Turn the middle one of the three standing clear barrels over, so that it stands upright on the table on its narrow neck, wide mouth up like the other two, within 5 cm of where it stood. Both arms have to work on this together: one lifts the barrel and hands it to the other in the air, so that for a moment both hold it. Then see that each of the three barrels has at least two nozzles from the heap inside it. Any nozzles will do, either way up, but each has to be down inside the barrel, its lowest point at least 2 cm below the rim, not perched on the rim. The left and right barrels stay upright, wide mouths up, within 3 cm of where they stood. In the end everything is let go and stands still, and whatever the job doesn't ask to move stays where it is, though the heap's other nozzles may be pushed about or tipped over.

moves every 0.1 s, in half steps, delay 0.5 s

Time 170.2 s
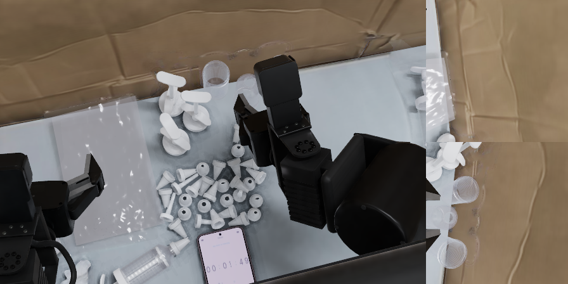C577 R517699316478570568595500530032e588658221 L448692293493558581600501508107e463650165

R500500502500500500488 Le474494499
R500500500500500500488
R500500500500500500488
R500500500500500500489
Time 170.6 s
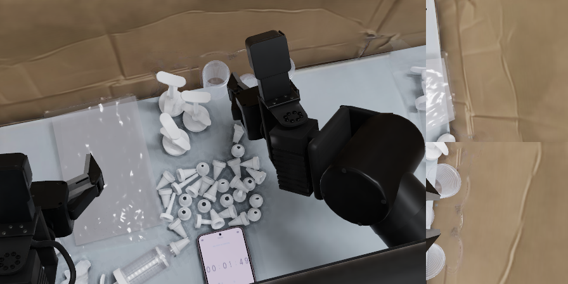C577 R516705325479570568595500530031e588659230 L447692293493558581600502507107e459650165

R500500500500500500490
R500502500500500500490
R500502500500500500494
R500502500500500500494
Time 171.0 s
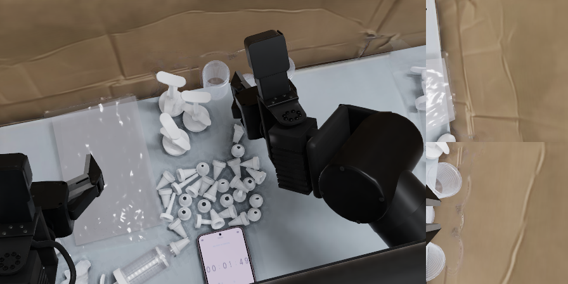C577 R515705325479571568595500530019e588659231 L447692293493558581600502507107e456649165

R501478494498500502494 L506490499501504492494
R504454489497500504504 L510480500503508486494
R512434482497502518500e538494491 L513466498506512479488
R519434473494502531500e557490478 L517458497507516473488e463486491
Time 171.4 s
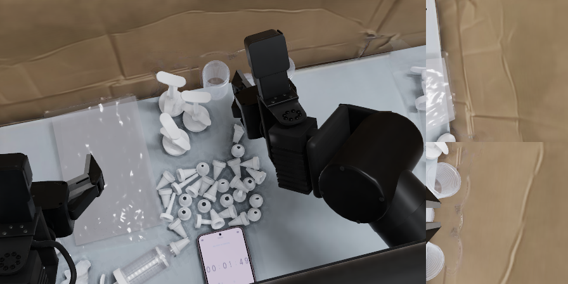C577 R515705325479570568595500530016e588659231 L447692293493558581600501507107e456649165

R535450474494502533500 L515456497508518471488e457484492
R534462470491504535500 L513454496507520473488
R532470471491504535500 L517458497508518471488
R530472473491504535500e551480457 L520460500508516471488
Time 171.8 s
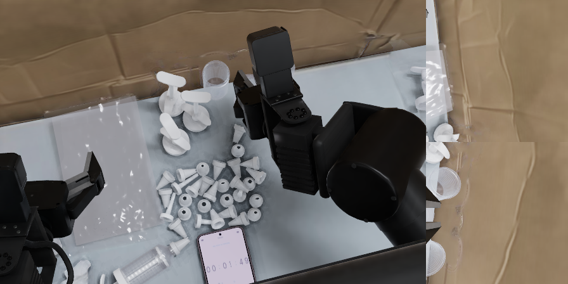C577 R515698322474571565595507530016e590658229 L451689293505556583600490501099e453649164

R526474479489504535500e548480464 L524466503508516471488
R522476482490502533500 L526468503508518469488e475500512
R519474485492504533500 L530474504508518469488e475500516
R517474487491504535500 L529478506506518471491
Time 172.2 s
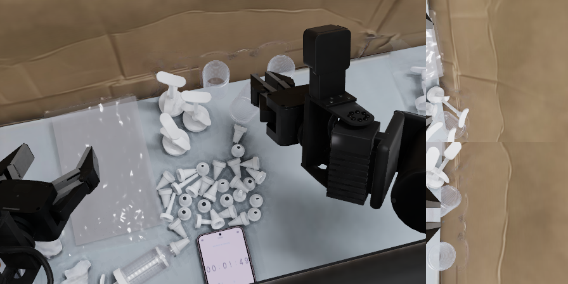C577 R520689316457566562590533528016e600656222 L456680292529548583594468486083e448647164

R514478490491504535500 L539482507506518471495
R513478494491504535500 L543484508508518471500
R509480496489502537500e515490485 L549490509508518469500
R507480497489504535500e514490488 L551494512508518467500
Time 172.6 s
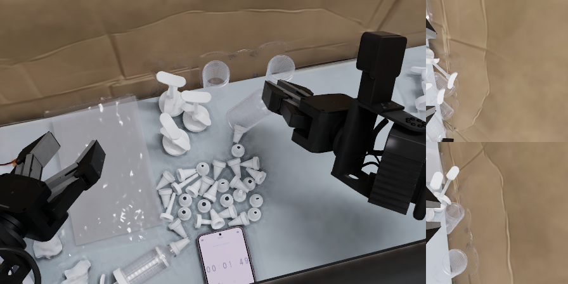C577 R523684313443559558581554524016e606653215 L462673292547536581583451474069e446647165

R508482500490504533500 L555496512506520467500
R505482497489502535500 L557496513506520467500
R506482501491502535500 L557496513508518469500
R504482501492504533500 L555498512508516471500
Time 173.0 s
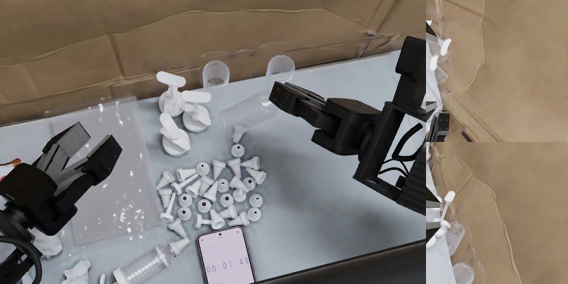C577 R524678310430545555564575519016e609651210 L470670293563520575566436461062e444649170

R504490501494504521500 L535498509504510480500e495508528
R502490500495502517500e508496501 L529498510503508484500e489504524
R502486500494502519500e511496504 L528500505505510485500
R500492498495500517500 L529500506503510484500
